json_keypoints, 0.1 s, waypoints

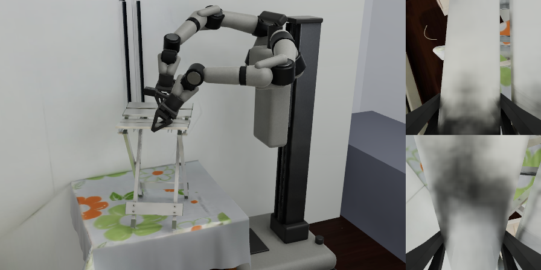R 470 20 409, 9 -16 -98, 41 91 -11, 55. L 549 195 391, 58 -19 -79, -37 -93 -5, 56. Camera 935 1688 919, -33 -88 -34, -94 35 0
{"right": {"points": [459.3, 38.9, 526.9, 454.7, -14.2, 412.9, 485.4, 54.0, 404.8]}, "left": {"points": [478.9, 217.8, 485.9, 534.7, 160.1, 389.0, 562.9, 230.4, 393.0]}}

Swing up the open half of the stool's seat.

{"right": {"points": [462.1, 37.0, 520.5, 464.6, 1.2, 404.7, 479.0, 31.9, 400.5]}, "left": {"points": [474.2, 200.0, 485.3, 534.6, 154.0, 390.8, 548.6, 185.4, 390.8]}}
